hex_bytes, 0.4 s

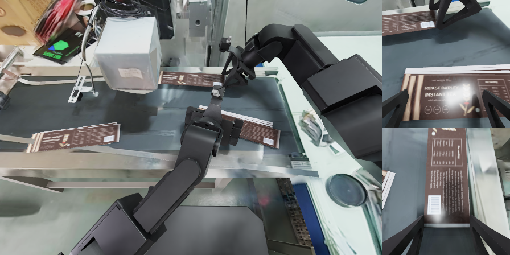R 115 413 429, -57 82 3, 7 0 100, 60. L 73 415 270, 32 61 72, 93 -6 -36, 99. Base. Camera 445, 0 86 50, 100 0 0

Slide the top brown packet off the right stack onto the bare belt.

90B80690C84E7FE7997248967DF7DD7FD856812000800800800
